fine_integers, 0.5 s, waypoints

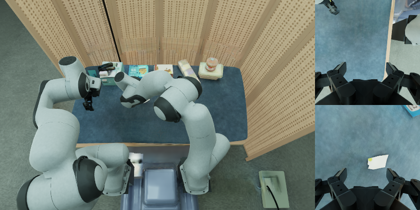R 489 128 78, 17 -22 -96, 54 -79 28, 85. L 309 351 314, -2 1 -100, -100 -2 2, 85. Camera -187 -15 1138, 50 0 -87, -1 -100 0
48900,12769,7800,27429,8554,1399,8487,30928,35073,31397,22390,-21989,-337,8490

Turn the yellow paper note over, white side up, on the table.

48106,13377,13000,29331,9297,382,8499,30867,35099,31416,22389,-21989,-340,8489
